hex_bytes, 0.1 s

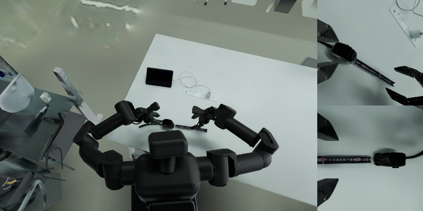R 240 1269 567, -46 89 8, 16 -1 99, 72. L 0 1204 565, 57 79 24, 38 1 -93, 40. Camera 1383, 0 87 49, 100 0 0

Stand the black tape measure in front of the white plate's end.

9147FF88A80C80881A3CD79C7EE7677FF81A803403
